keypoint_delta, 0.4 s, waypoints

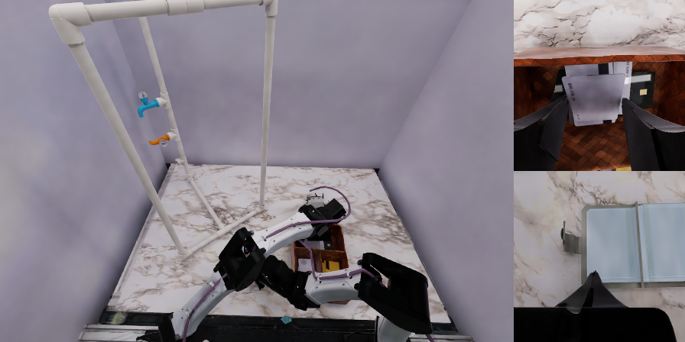R -19 796 296, -67 49 55, 63 0 77, 0. L 224 773 419, 18 84 51, 98 -16 -9, 53. Camera 834, 1 71 71, 100 -1 0

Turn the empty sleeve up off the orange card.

R500500500500501500500501500 L500498500494502501504500500
